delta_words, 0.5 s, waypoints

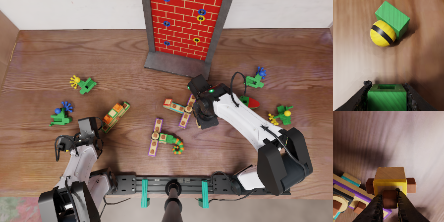R 133 792 244, -2 100 1, 28 1 -96, 13. L -365 854 142, -60 80 7, 12 0 99, 28. Camera 873, -1 94 34, 100 1 0

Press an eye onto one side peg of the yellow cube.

R left 12 up 30 away 6 tipaway 15 ccw 13 tipleft 12 close 13 L up 3 away 1 tipaway 0 close 10
